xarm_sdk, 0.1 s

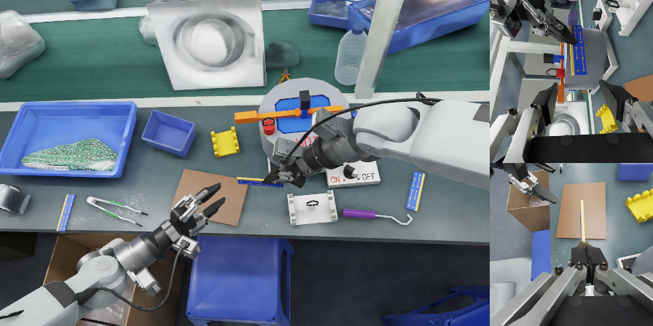R 446 99 139, -3 68 -73, 99 -7 -11, 3. L 412 203 141, 73 -67 -14, -20 -2 -98, 52. Camera 141 34 850, 44 15 -89, 8 -99 -12
right.set_servo_cartesian([445.9, 98.8, 138.8, -171.2, -42.2, 79.9])
right.set_gripper_position(25)
left.set_servo_cartesian([411.5, 202.8, 141.4, -97.9, -8.8, -131.7])
left.set_gripper_position(438)

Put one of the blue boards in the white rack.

right.set_servo_cartesian([436.8, 67.3, 130.0, -173.5, -41.8, 84.4])
right.set_gripper_position(0)
left.set_servo_cartesian([398.5, 194.9, 146.5, -101.9, -17.6, -129.8])
left.set_gripper_position(589)
